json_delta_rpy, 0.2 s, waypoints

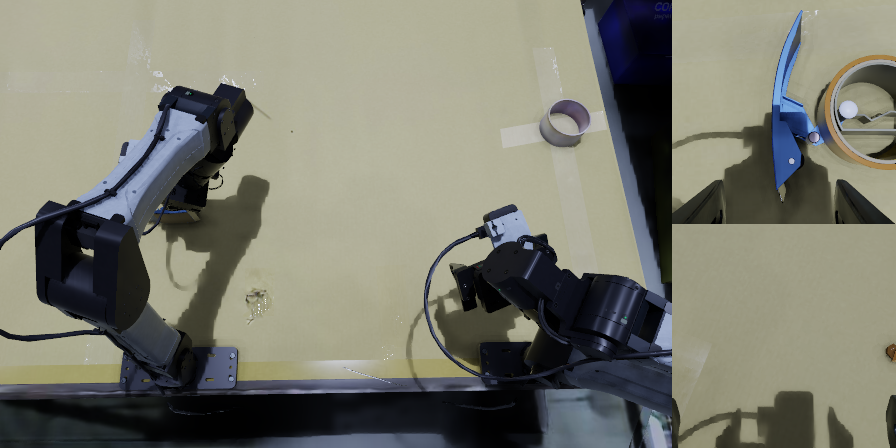R 145 -191 163, 57 22 -79, 36 -93 0, 97. L 278 309 128, -2 57 -82, 100 -3 -5, 50. Camera -49 26 892, 33 1 -94, -1 -100 -2

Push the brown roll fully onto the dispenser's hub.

{"right": {"position": {"x": 0.0, "y": -0.5, "z": 0.0}, "rotation": {"roll": 0.0, "pitch": -0.1, "yaw": 0.2}, "grip": 1.00}, "left": {"position": {"x": 4.9, "y": -1.5, "z": 12.8}, "rotation": {"roll": -0.8, "pitch": -2.5, "yaw": -0.5}, "grip": 0.51}}
